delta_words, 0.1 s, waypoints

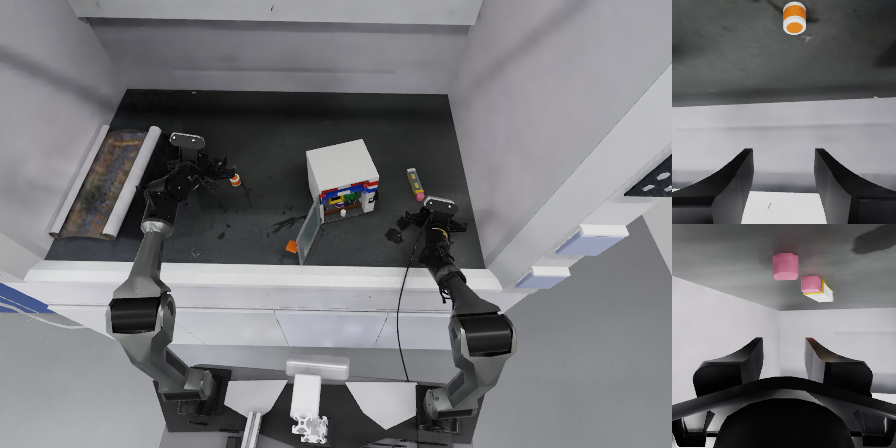R 287 856 564, 20 36 91, -97 -1 22, 37. L -310 739 627, 16 53 83, -98 0 18, 46. Camera 940, 1 86 51, 100 -1 0

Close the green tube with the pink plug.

R right 1 down 6 away 5 tipnear 1 tipright 1 open 1 L right 0 tipaway 0 open 1
